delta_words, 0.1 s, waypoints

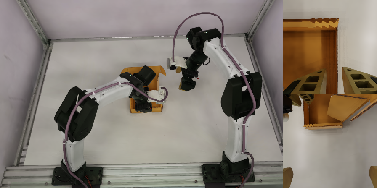R 145 798 513, -42 90 -14, -2 14 99, 92. L 7 892 429, 31 95 3, 8 1 -100, 17. Camera 943, -2 87 48, 100 3 0

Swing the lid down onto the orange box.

R right 0 tipaway 0 open 1 L left 5 up 16 near 3 tipaway 0 open 1
